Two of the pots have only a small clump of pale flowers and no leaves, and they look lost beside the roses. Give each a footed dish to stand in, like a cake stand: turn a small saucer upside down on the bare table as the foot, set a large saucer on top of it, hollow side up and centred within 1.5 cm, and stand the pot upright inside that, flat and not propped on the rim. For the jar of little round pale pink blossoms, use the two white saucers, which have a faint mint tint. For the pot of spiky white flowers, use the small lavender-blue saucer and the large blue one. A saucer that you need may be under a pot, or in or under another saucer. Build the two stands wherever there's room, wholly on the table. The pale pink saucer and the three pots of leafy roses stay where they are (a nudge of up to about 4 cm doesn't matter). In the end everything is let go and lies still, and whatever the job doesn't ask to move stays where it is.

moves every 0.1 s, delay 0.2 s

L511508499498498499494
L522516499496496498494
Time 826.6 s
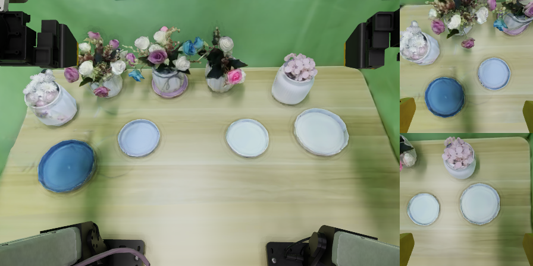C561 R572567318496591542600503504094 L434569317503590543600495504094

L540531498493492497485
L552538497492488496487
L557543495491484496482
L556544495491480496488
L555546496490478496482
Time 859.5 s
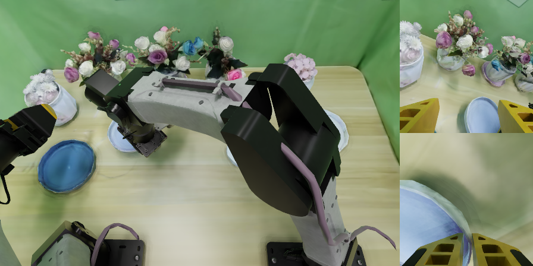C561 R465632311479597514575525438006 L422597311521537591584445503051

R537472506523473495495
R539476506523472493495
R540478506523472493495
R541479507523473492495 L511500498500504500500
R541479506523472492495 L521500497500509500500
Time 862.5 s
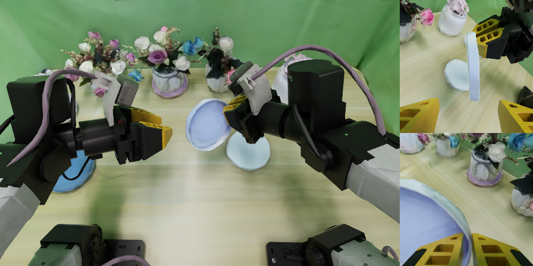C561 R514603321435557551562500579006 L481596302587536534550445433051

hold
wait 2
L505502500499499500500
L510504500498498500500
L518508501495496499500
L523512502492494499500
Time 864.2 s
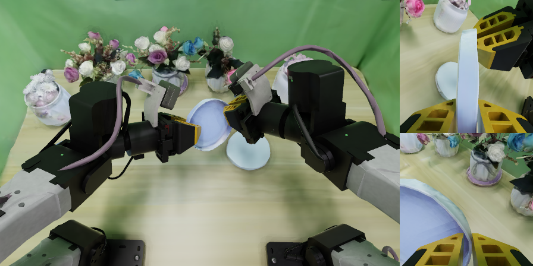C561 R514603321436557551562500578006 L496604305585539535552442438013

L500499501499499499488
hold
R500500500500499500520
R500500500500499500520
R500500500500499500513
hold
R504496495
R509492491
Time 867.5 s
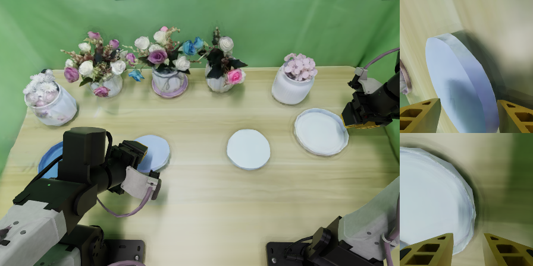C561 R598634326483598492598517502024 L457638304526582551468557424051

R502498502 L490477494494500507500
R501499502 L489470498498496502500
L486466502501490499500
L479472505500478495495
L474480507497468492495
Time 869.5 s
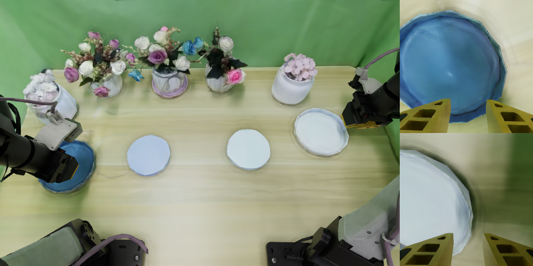C561 R599633326484598492599517501024 L415629294504599513598499480030

L464492504491451491500
L465494503491453492500
L466496502492455493500
L475506500494467495500
L483514499497479498500
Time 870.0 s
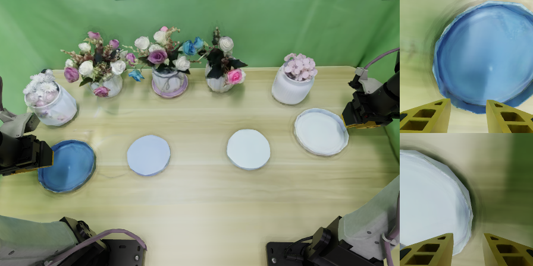C561 R599633326484598492599517501024 L404629295512599503591488539030

L491510499498489499500
L496505498499494499500
L499502496498496499500
L499501496499497499500
L499501496499497499500
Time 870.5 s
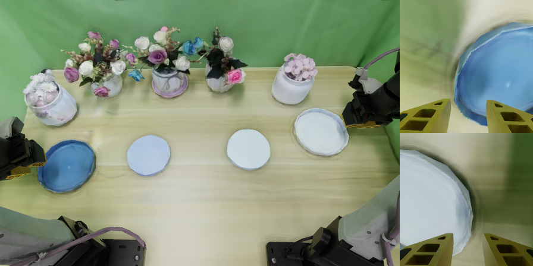C561 R599633326484598492599517501024 L401632295513599503584487553030

L499501496499497499500
L500501497
L501501498
L501501498
L501501498
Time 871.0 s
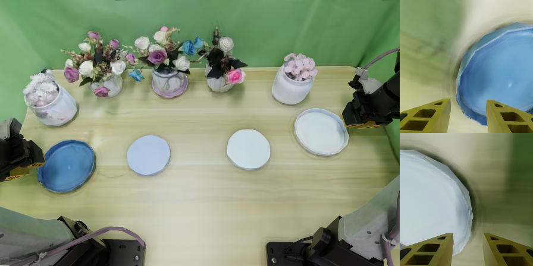C561 R599633326484598492599517501024 L400632295513599503583487555030

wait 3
R500502500 L499504498
R501505499 L498507497
R501511499 L496512494
R502517497 L494515493
R499521494 L496517494
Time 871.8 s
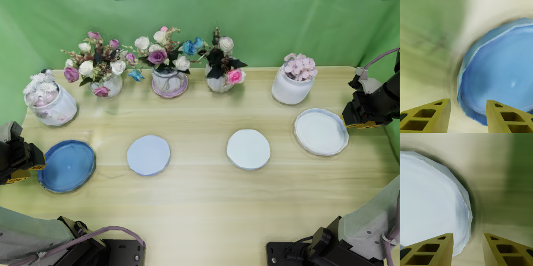C561 R599634327484599494599516501024 L400634293515599502581487557030

R495524490497499501500 L498518497
R493521489496499502500 L500515500500503501500
R493518489496499502500 L500512501
R494513490497499501500 L499506501
R494510490497499501500 L499502502
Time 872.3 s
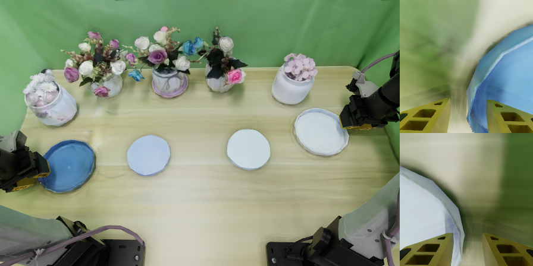C561 R600640328485599495599515501024 L400641291515599502581487557030

R494508490497499501500 L499500502
R494507491497499501500 L499500502
R494507491497499501500 L499500502
R494507491497499501500 L499500502
R496505493497499501476 L499500502501502501471
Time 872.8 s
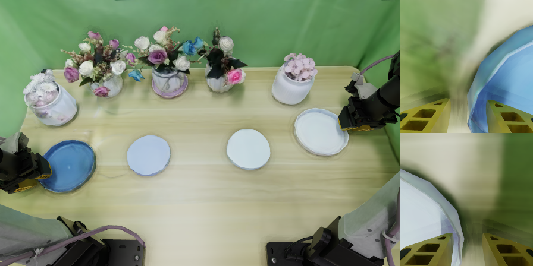C561 R600641328485599494599515501024 L400641291515599501581487557030

R498503496498500500476 L498500502501502501471
R499502497499500500494 L499500500500501500491
R500502498 L497500497498500502500
R500502497 L497500497497500502500
R500502498 L497500497497500502500
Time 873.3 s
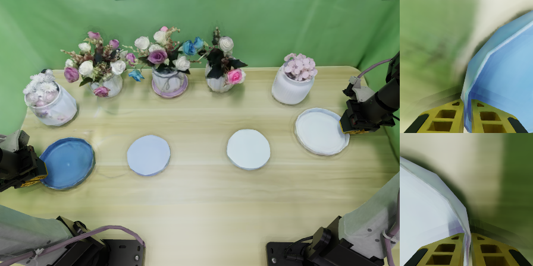C561 R599642327483598493599517501004 L400641292516599505582484555003

R500495498 L497494497498500502498
R500488498 L497487497498499502498
R500473499500500503497 L496472498500500499498
R501457500500500507497 L494458500502500497498
R493456498503499506498 L502457506506500498498
R486460497508499504498 L513460514509500499498
R466469488509500503499 L537471517509500499498
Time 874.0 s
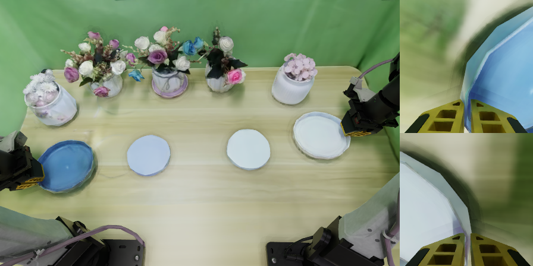C561 R597636322476596485597524499003 L402634289522598500581482556003

R449475478508500502499 L553481520507499499498
R438483480507500502499 L566490516505497498498
R434487486507501502499 L569494512503494497498
R432489494506503502499 L568495512503493497498
R431489499505505502499 L567495512502491497498
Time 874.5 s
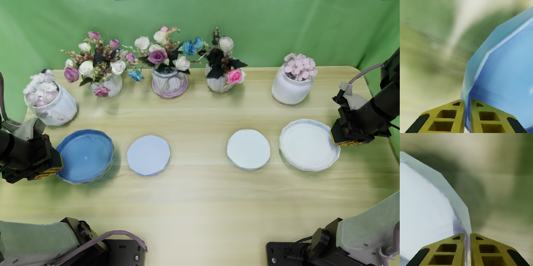C561 R579631311476596487597524504002 L422628293521598503585480549003

R430489508504506503499 L567496511502490497498
R430490512504507503499 L567496510501489497498
R449495512504508504499 L547501506500489497498
R467500508503508504499 L527507503499488497498
R484498505502507504499 L510506500499490498498
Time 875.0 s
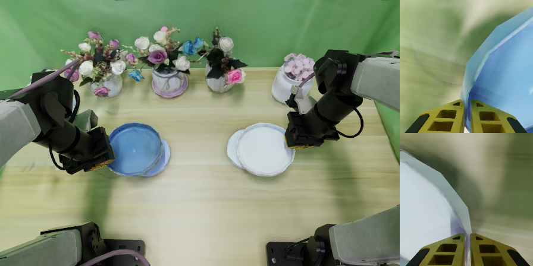C561 R552632311478597489597523507002 L449629298521598506586479546003

R491495505502505503499 L505502499499493499498
R493493505502503503499 L503499500499496499498
R493493505502502503499 L503498501
R493493505502501503499 L502498501
R493493505502500503499 L502498501
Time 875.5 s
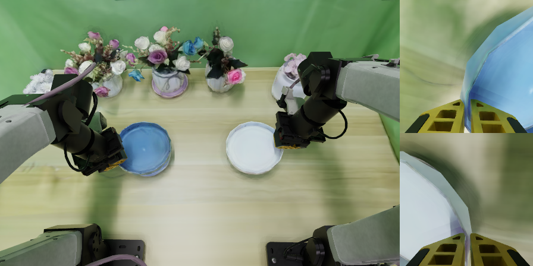C561 R550633311477597490597523501002 L451630298522597506581478554003

R494493505503500503499 L502498501
R495494505503500502499 L502498501
R497494505 L501498501
R498494505 L501498502
R500495505 L501498502
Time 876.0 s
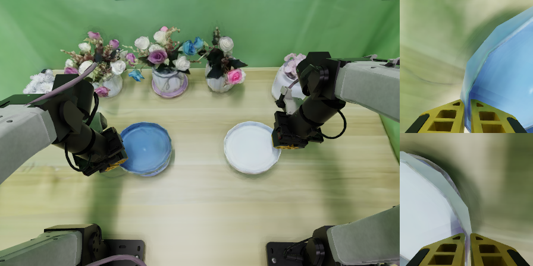C561 R548633311475596490597525500002 L451630298522597506581479555003

R500495504 L501498502
R500496504 L500498502
R500497503 L500498502
R501499503 L500498502
R501499502 L500498502
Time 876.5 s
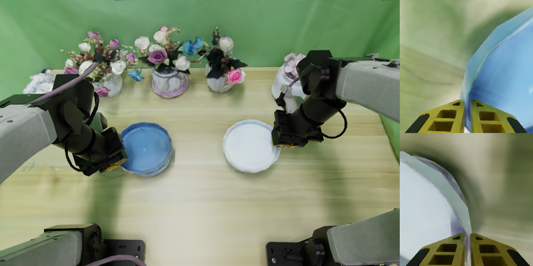C561 R548632312475596492597525501002 L451630298522597506581479555003

L500498502
L500498502
hold
hold
hold
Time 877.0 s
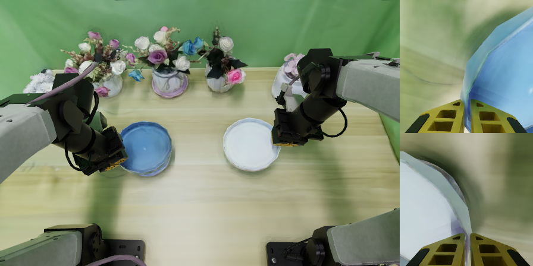C561 R548632313475596493597525501002 L451630299522597507581478555003

hold
R500504499 L501503498
R500507499 L502507496
R500513498 L502512494
R500519495 L503518491
R500521490495500500499 L503520488
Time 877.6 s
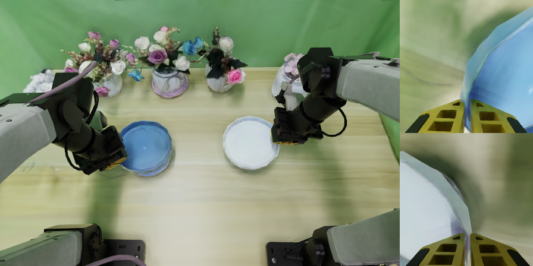C561 R548632315474597496597526502002 L452630300522597509581477554003

R500523485493500500499 L502519488497499500498
R500521484492500500499 L502514490
R500518484493500500499 L502512489497499500498
R500516485493500500499 L501510490497499500498
R500515485493500500499 L501509491
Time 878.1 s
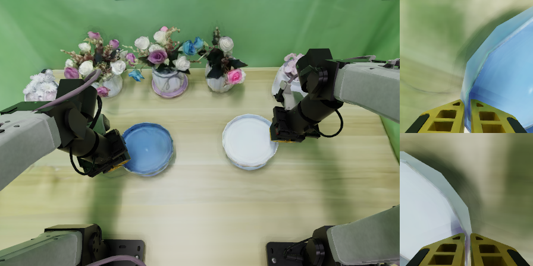C561 R548634316474597498597526502002 L452634299522597509581477554003

R500515485493500500499 L501509491
R500514485493500500499 L501509491
R500511488494500500521 L500506493498500500520
R500506493497500500521 L500503497499500500520
R501504495498500499513 L500501499499500500514
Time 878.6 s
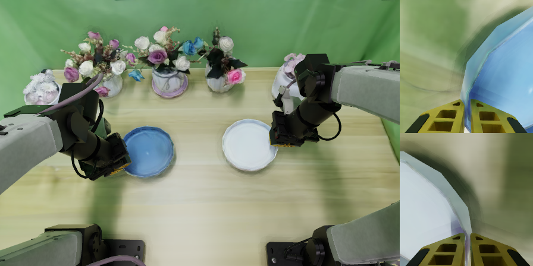C561 R548636314474596494597526501009 L452635297522597507581478555008

R501502497
R502494499 L499495498
R503488499 L497488497
R507475505503500499505 L491476502502500502505
R510461514508501498505 L486463510507500503505
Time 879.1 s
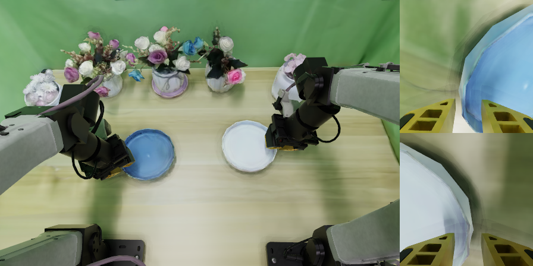C561 R548637311474596490597526500022 L452635295522597505581479555021

R515446539523502495527 L468456531517500510521
R520438558536504491524 L453457544522500516519
R523435564541505488535 L441460548524500522529
R525434563540506487525 L436460549524501525520
R527437561539507487530 L434458548524501527528
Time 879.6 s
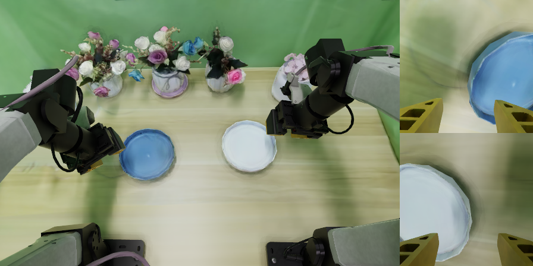C561 R551623322478597515598521504063 L442624304513597521581477555055

R528440560540508486519 L434457547524501528520
R528454554536508487510 L434457545523500527520
R527472544529508489500 L435457543521499527511
R523499524514506492500 L440466539517499524506
R519514512504504494500 L445475534514499522500
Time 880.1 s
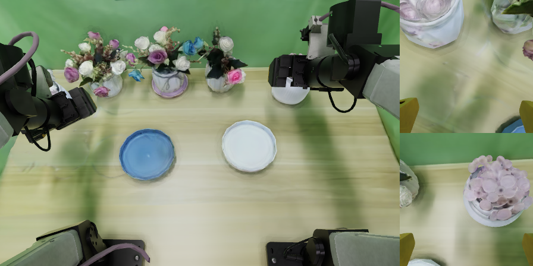C561 R557604349493575566600506505094 L418613324484583554585484550093

R513514505499503496500 L459491523507499515500
R510506502500502497500 L472503513502499509500
R508497501502502498500 L483505505499499506500
R508496501502502498500 L488501501499499504500
R507496501501502498500 L491499498499499504500
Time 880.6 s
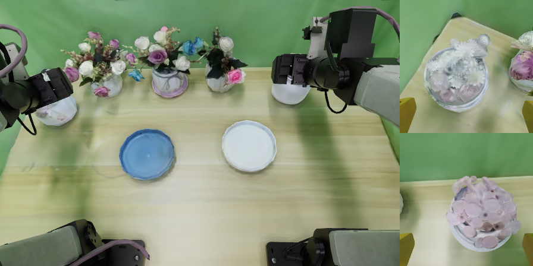C561 R560609351496574567600502503094 L404611335472571564587491549093

R507495501501502498500 L491499498499499503500
R506495501 L492499498499499503500
R504495501 L492499498499499503500
R502495501 L494499498
R501495501 L495499499
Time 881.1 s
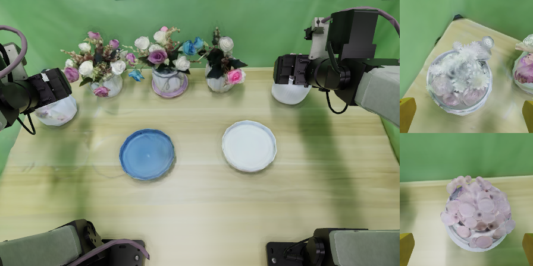C561 R562609351498574567600501501094 L403611335471571564587492548093

R500496501 L497499500
R500496501 L498499500
R500496501
R500496501
R500496501
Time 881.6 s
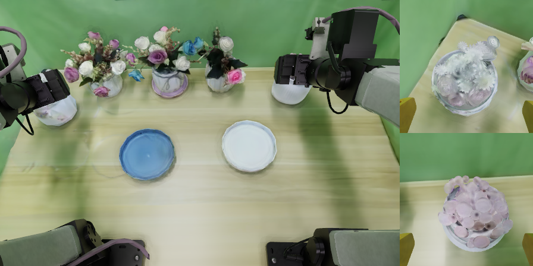C561 R562609351499574567600500501094 L402611334469571563587494549093

R500496501
R499496501
R499496501
R500501501 L499504501
R501506501 L499509501
R504519500 L499522499
R505533497 L500536495497500498500
R505547494495499501500 L500542495496500498500
R503554493493499501500 L501541496496500498500
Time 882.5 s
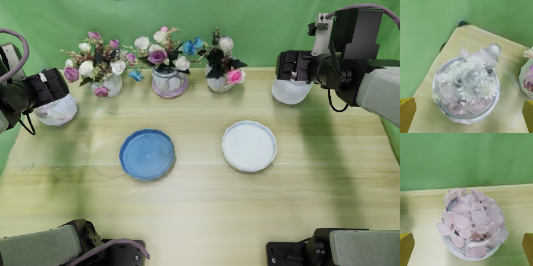C561 R564607354500569573600500500094 L400614336467568565587494549093

R501545499492499501500 L499529502497501498500
R498535504493498501500 L497518507497501498500
R498524511495498502500 L495509512
R498515517496498502500 L493500519
R498506518 L492490521
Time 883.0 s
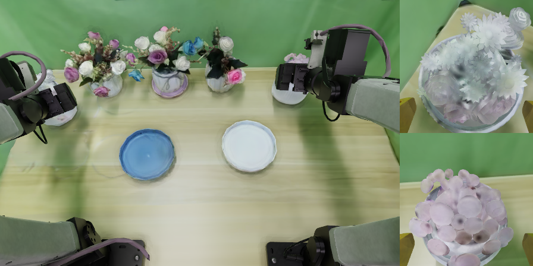C561 R566619355501572569600499499094 L399627336469573561586495550093

R497503515 L493487519503501501500
R497507508 L496488513
R497511503497499501500 L497491509
R497512501497499501500 L499494506
R497512500497499501500 L499495505
